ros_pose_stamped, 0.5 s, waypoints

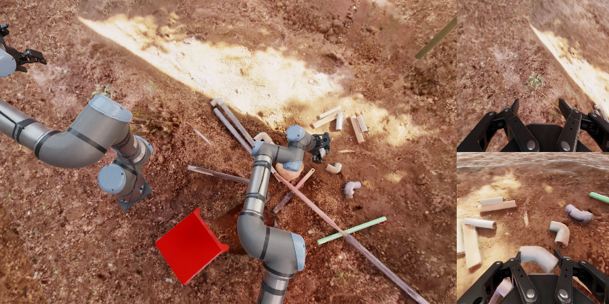R 888 -38 43, 49 -41 -77, -64 -77 0, 73. L 13 889 428, 27 24 -93, 93 -33 18, 88. Camera 260 -91 1320, 18 25 -95, 81 -58 0
right_pose: {position: {x: 0.8882, y: -0.0384, z: 0.0433}, orientation: {x: 0.885, y: -0.318, z: 0.319, w: 0.117}}
right_gripper: {position: 0.0734}
left_pose: {position: {x: 0.0127, y: 0.8892, z: 0.4277}, orientation: {x: -0.794, y: -0.578, z: -0.185, w: 0.019}}
left_gripper: {position: 0.0875}

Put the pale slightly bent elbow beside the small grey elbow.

right_pose: {position: {x: 0.8917, y: -0.0414, z: 0.0223}, orientation: {x: 0.885, y: -0.318, z: 0.318, w: 0.117}}
right_gripper: {position: 0.0873}
left_pose: {position: {x: 0.0129, y: 0.8892, z: 0.4277}, orientation: {x: -0.794, y: -0.578, z: -0.185, w: 0.019}}
left_gripper: {position: 0.0876}
